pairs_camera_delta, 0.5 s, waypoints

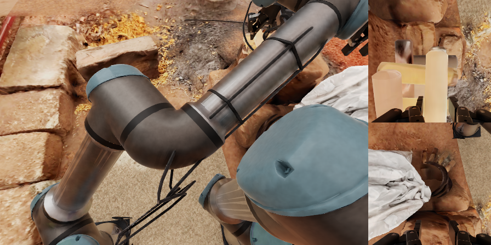R 441 -186 448, -5 46 89, -100 0 -6, 45. L 266 -312 625, 0 18 98, -100 3 -1, 41. Camera 841, 5 -46 -89

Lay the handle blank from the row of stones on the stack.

R: position x=+0 y=+0 z=+0 grip=+1 | L: position x=-4 y=-6 z=-35 rotation rx=+0.0 ry=+3.9 rz=-2.1
